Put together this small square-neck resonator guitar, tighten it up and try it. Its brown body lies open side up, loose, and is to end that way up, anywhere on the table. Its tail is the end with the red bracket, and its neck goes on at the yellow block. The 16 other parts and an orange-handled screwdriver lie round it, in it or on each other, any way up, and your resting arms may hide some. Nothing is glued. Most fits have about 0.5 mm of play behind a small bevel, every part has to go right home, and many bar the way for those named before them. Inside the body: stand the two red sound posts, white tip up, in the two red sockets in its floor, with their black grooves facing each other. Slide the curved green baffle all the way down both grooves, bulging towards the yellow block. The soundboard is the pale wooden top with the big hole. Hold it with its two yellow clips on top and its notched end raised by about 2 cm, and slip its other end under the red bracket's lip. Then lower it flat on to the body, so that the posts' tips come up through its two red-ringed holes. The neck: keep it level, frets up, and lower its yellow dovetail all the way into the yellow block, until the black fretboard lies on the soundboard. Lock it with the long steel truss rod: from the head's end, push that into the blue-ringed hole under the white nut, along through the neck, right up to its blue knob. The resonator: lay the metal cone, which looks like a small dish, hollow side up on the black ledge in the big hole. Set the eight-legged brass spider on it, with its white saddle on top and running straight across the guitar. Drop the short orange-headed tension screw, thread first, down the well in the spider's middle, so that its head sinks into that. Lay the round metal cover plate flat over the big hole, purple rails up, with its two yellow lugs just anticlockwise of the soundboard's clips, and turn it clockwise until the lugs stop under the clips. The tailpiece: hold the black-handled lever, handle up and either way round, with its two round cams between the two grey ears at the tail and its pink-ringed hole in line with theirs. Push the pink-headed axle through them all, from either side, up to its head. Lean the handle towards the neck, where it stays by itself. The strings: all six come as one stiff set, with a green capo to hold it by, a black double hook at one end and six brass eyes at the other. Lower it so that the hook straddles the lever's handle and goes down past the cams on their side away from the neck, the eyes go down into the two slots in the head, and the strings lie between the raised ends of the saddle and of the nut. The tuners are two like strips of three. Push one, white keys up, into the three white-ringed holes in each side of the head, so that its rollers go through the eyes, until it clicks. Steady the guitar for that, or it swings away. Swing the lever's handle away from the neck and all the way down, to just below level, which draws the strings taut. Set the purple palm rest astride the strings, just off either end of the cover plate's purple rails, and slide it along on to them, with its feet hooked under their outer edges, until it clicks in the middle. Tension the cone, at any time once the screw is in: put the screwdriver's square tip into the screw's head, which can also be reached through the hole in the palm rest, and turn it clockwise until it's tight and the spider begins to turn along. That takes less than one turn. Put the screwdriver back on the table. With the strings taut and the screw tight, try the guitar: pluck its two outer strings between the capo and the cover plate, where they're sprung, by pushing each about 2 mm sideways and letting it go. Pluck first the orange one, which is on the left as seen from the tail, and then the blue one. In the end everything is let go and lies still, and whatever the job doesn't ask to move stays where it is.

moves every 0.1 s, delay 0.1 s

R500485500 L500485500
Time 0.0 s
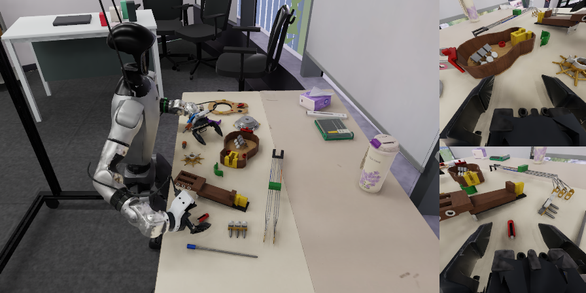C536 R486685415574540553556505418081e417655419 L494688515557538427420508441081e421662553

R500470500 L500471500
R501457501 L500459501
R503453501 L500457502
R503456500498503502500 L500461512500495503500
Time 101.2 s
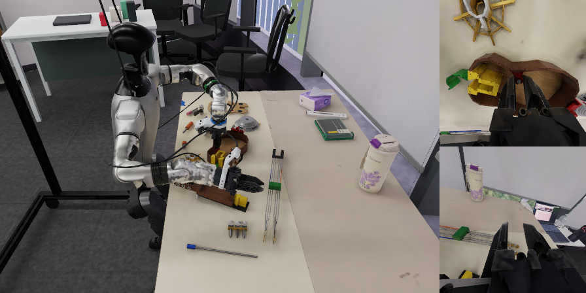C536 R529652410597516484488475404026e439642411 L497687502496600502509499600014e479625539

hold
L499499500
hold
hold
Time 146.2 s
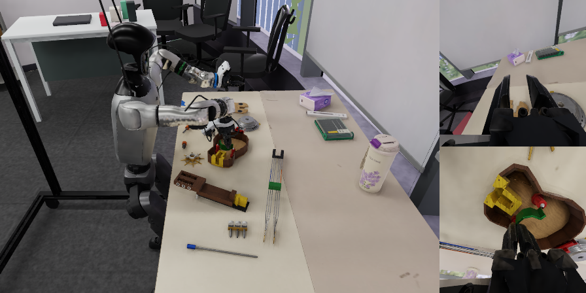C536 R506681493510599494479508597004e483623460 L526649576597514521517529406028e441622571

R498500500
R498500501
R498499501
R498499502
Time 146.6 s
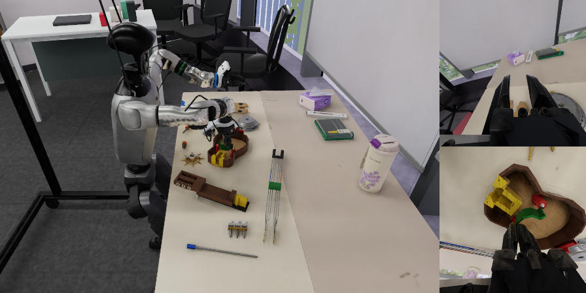C536 R506681493510599493480509598004e483623460 L526649576597514521517529406028e441622571

R499499502
R499499502
R499499503
R500499503
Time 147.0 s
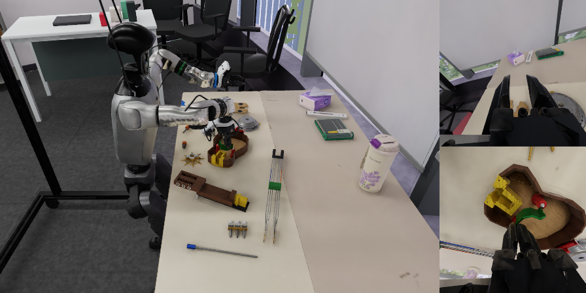C536 R506681493510599493479509597004e483623460 L526649576597514521517529406028e441622571

R500499503
hold
R501499501
hold
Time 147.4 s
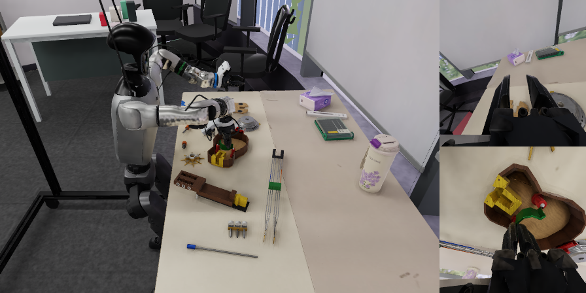C536 R506681493510599492479510597004e483623461 L526649576597514521517529406028e441622571

R501500500
hold
R502500499
R502500499
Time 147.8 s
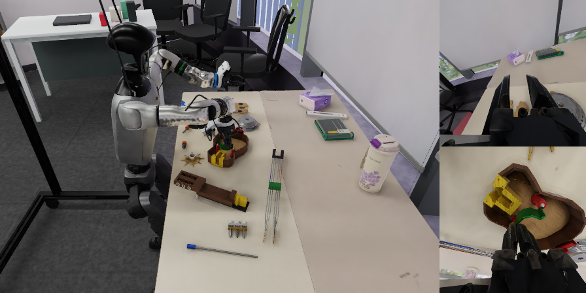C536 R506681494510599493479509597004e483623461 L526649576597514521517529406028e441622571

R502500498
R501502497
R501503496
R501504496
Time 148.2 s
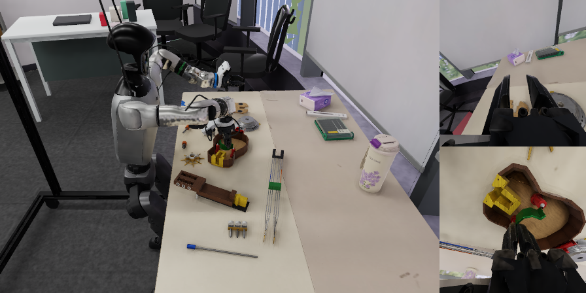C536 R506681493509599493479508597004e483623461 L526649576597514521517529406028e441622571

R500504497
R500503497
R499502497
R499502497
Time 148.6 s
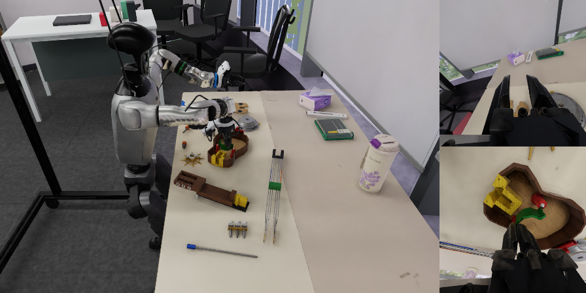C536 R506681493510599494479508597004e483623460 L526649576597514521517529406028e441622571

R498502497
R499502497
R499502498
R499502499
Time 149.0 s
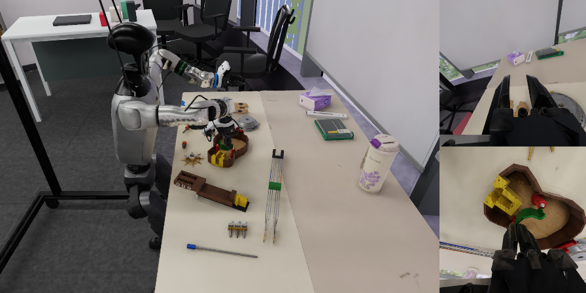C536 R506681493510599494479508597004e483623460 L526649576597514521517529406028e441622571

R499502499
R499502500
R499501501
R499501501
R499501501
R499500502
R499499502
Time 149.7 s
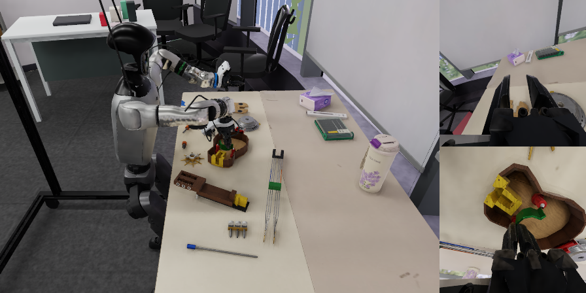C536 R506681493510599493479509597004e483623460 L526649576597514521517529406028e441622571

R499498502
R500498502
R500498502
R501498502
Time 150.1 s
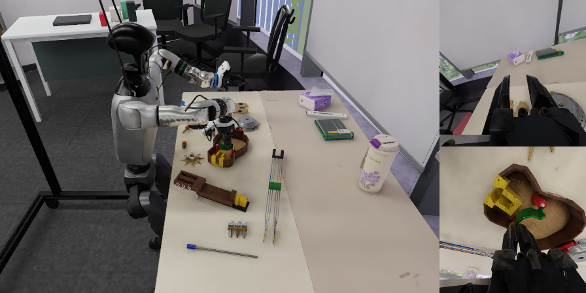C536 R506681493510599493479509597004e483623460 L526649576597514521517529406028e441622571

R501498501
R501499501
R501499501
R502499500
